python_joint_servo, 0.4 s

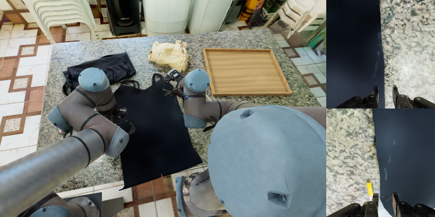R joints 83 -84 141 -171 -87 -6, 474 -188 76, 43 0 -90, -1 100 0, 26. L joints 48 -93 135 -132 -90 -42, 365 130 76, 1 0 -100, -1 100 0, 26. Camera 51 4 777, 44 -13 -89, -16 -98 7
right.servo_j([1.456, -1.471, 2.462, -2.988, -1.514, -0.101])
right.gripper.move(0.026)
left.servo_j([0.834, -1.617, 2.356, -2.306, -1.566, -0.735])
left.gripper.move(0.026)

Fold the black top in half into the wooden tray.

right.servo_j([1.460, -1.447, 2.462, -3.012, -1.516, -0.097])
left.servo_j([0.834, -1.601, 2.361, -2.326, -1.569, -0.735])
